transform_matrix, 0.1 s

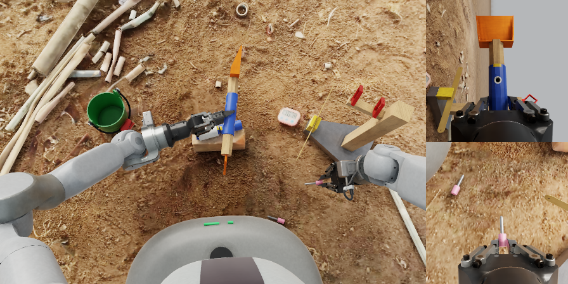R 319 -322 87, 0 27 -96, 100 3 1, 13. L 483 -29 291, 30 -95 0, 0 0 100, 32. Camera 148 25 1255, 26 0 -97, -2 -100 0
right matrix: -0.031 1.000 0.001 0.319 0.962 0.029 0.270 -0.322 0.270 0.009 -0.963 0.087; gripper: 0.013
left matrix: 0.952 -0.001 0.305 0.483 0.305 0.001 -0.952 -0.029 0.000 1.000 0.001 0.291; gripper: 0.032

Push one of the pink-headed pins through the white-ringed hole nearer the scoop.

right matrix: -0.015 0.999 0.042 0.332 0.960 0.002 0.280 -0.294 0.279 0.044 -0.959 0.135; gripper: 0.000
left matrix: 0.952 -0.002 0.305 0.483 0.305 0.001 -0.952 -0.029 0.001 1.000 0.001 0.291; gripper: 0.000
